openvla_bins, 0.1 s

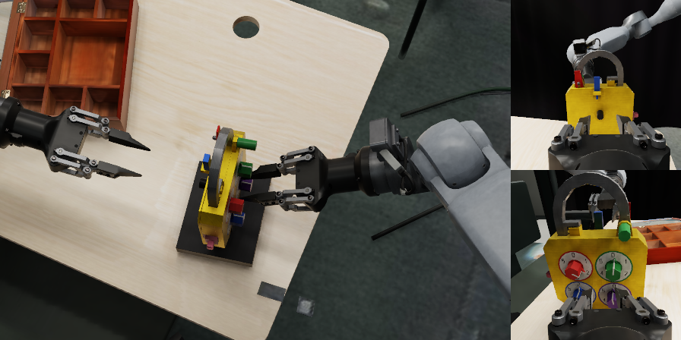R -11 26 979, -92 13 38, 6 -89 45, 33. L -163 -13 927, 95 29 9, -23 89 -40, 40. Camera 1015, 0 -39 -92

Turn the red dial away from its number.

130 128 127 128 128 128 94 128 128 128 128 128 128 117
